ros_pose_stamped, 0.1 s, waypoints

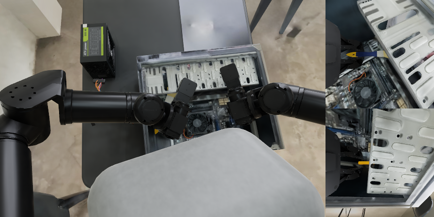R 342 -292 55, 24 -38 -89, 16 -89 42, 31. L 320 9 38, 25 11 -96, -46 -86 -22, 21. Camera 148 19 887, 24 -2 -97, -7 -100 0
right_pose: {position: {x: 0.3419, y: -0.2924, z: 0.0554}, orientation: {x: 0.968, y: 0.103, z: 0.099, w: 0.208}}
right_gripper: {position: 0.0310}
left_pose: {position: {x: 0.3199, y: 0.0086, z: 0.0383}, orientation: {x: -0.958, y: 0.250, z: -0.108, w: 0.087}}
left_gripper: {position: 0.0208}

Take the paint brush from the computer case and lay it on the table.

right_pose: {position: {x: 0.3429, y: -0.2922, z: 0.0561}, orientation: {x: 0.968, y: 0.103, z: 0.099, w: 0.208}}
right_gripper: {position: 0.0321}
left_pose: {position: {x: 0.3111, y: 0.0083, z: 0.0401}, orientation: {x: -0.963, y: 0.231, z: -0.107, w: 0.091}}
left_gripper: {position: 0.0000}
